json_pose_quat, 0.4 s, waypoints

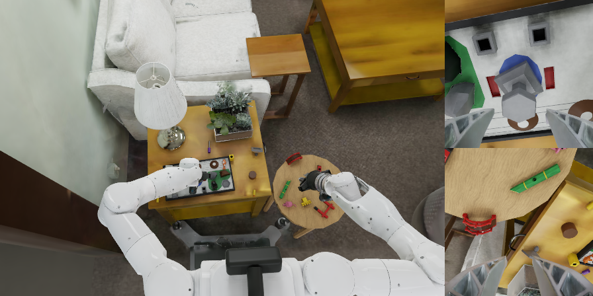R 393 -305 221, 45 21 -87, -42 91 0, 30. L 473 159 84, 26 -2 -96, 9 100 0, 47. Camera 17 59 1433, 40 -2 -92, -7 -100 -1
{"right": {"position": [0.393, -0.305, 0.221], "rotation": [0.252, -0.208, 0.944, 0.054], "gripper": 0.030}, "left": {"position": [0.473, 0.159, 0.084], "rotation": [0.133, 0.044, 0.990, -0.005], "gripper": 0.047}}

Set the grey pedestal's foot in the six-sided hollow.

{"right": {"rotation": [0.251, -0.207, 0.944, 0.054]}, "left": {"position": [0.475, 0.158, 0.065], "rotation": [0.131, 0.046, 0.990, -0.004]}}
